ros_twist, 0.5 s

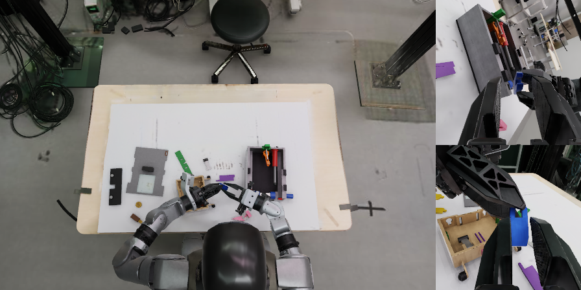R 237 5 129, 46 88 -11, 89 -44 16, 15. L 244 29 135, 48 -85 -22, -34 -41 84, 25. Camera 65 38 1115, 31 -1 -95, -1 -100 1

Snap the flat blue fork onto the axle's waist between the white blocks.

right_twist: {linear: {x: 0.000, y: 0.000, z: 0.000}, angular: {x: 0.00, y: 0.00, z: 0.00}}
right_gripper: {position: 0.000}
left_twist: {linear: {x: 0.005, y: -0.008, z: -0.002}, angular: {x: 0.00, y: 0.00, z: 0.00}}
left_gripper: {position: 0.024}
